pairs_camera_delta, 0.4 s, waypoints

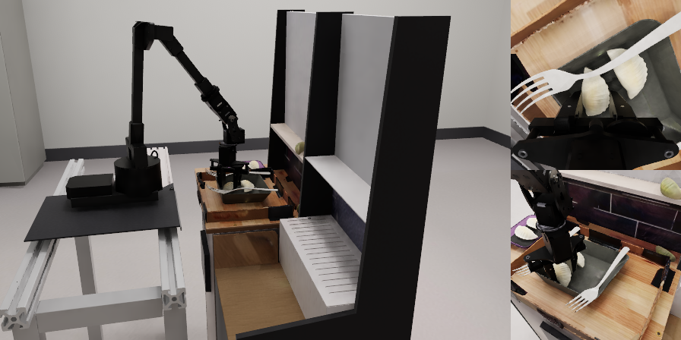R -65 30 1197, -1 95 32, 95 11 -29, 30. Camera 451, 0 -94 -33

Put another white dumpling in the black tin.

position x=+3 y=-2 z=+2 rotation rx=+0.2 ry=-0.1 rz=-0.8 grip=-22
